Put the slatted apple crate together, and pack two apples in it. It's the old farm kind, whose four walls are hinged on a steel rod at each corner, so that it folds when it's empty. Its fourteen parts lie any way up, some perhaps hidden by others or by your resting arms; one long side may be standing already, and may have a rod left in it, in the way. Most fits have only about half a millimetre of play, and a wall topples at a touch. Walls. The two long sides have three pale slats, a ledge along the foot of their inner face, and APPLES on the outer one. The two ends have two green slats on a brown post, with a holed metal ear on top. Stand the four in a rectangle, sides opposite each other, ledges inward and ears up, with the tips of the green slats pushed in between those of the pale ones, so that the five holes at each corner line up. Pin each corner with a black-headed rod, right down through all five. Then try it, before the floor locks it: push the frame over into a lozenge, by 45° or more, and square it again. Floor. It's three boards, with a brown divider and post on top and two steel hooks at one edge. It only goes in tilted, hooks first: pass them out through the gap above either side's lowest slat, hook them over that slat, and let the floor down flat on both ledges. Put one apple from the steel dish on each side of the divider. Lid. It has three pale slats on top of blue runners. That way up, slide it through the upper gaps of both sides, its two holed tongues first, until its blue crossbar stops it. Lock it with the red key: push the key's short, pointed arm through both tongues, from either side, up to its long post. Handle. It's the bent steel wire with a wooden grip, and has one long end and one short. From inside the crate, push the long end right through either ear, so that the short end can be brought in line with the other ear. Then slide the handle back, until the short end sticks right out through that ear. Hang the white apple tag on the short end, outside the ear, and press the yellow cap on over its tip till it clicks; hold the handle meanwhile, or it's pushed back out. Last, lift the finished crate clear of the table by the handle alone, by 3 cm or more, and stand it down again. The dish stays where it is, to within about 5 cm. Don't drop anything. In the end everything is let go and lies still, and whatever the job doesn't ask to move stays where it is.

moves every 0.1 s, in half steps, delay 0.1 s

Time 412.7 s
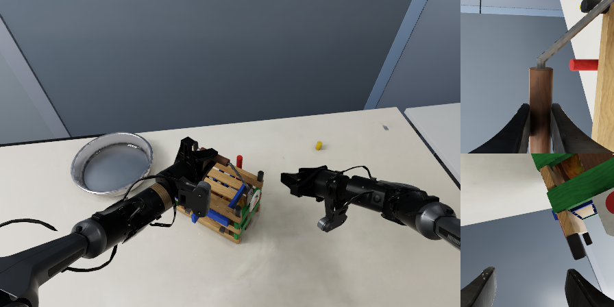C549 R533645358440549563420464452053 L489629360565519573490598484018

R545522547496526485500
R549526548496528483495
R553532550494532479495
R545524544496526483500
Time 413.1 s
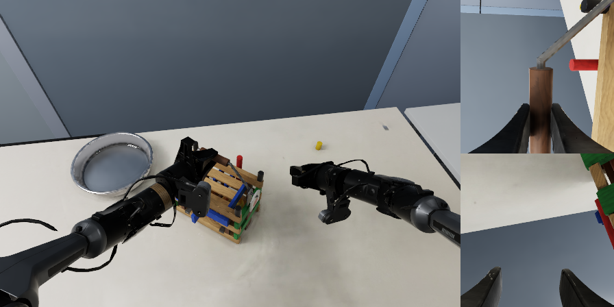C549 R540649365455556569411471466045 L489629360565519573490598484018

R551526544494530481492
R557530549494532479492
R546524540494526483500
R554526540494530481500
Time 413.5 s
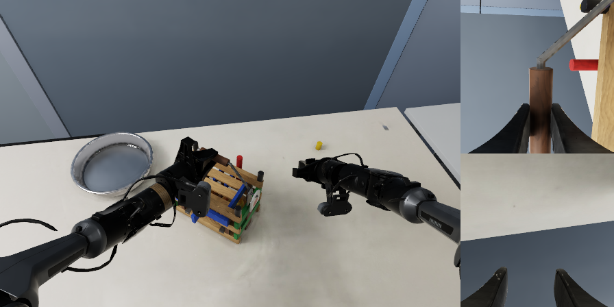C549 R548654373473563573404481481036 L489629360565519573490598484018

R557526545494534479500
R544520535496524481500
R550522536496528479500
R553524542497532477500
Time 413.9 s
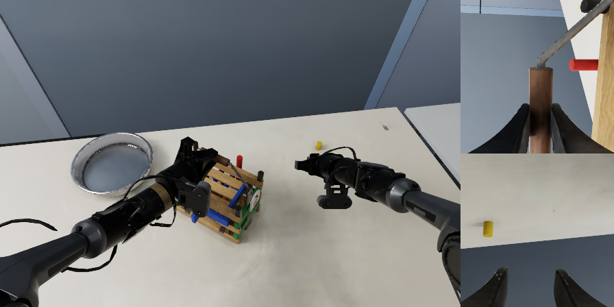C549 R556659380492567574400490498036 L489629360565519573490598484018

R559528551497538473500
R566530552497542471500
R560530555497546475500
R554530557499548478500
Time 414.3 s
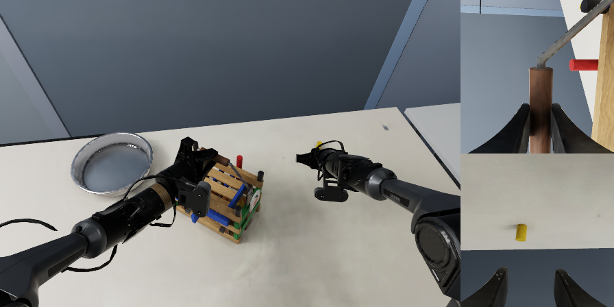C549 R563664388514568572401504516036 L489629360565519573490598484018

R541532563502546486500
R529534562505540493500
R520530557506534499500
R511524548506526503500
